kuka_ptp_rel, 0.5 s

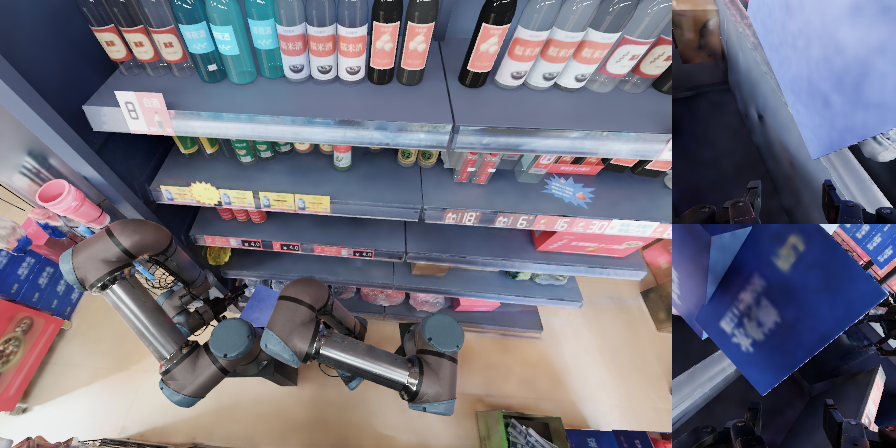R joints 162 -15 130 -110 125 -133, 160 121 -548, 81 59 -7, -39 62 68, 53. L joints 132 -30 122 -18 154 180, 287 417 -506, 70 -58 -42, -12 48 -87, 52. Camera -196 -11 729, 55 1 -83, -2 -100 -2

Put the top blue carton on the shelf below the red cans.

R: PTP_REL {A1 4.26, A2 0.32, A3 -7.57, A4 7.06, A5 4.91, A6 0.59}
R: GRIP(52.3)
L: PTP_REL {A1 2.31, A2 8.69, A3 -4.11, A4 0.79, A5 1.38, A6 6.01}
L: GRIP(52.5)
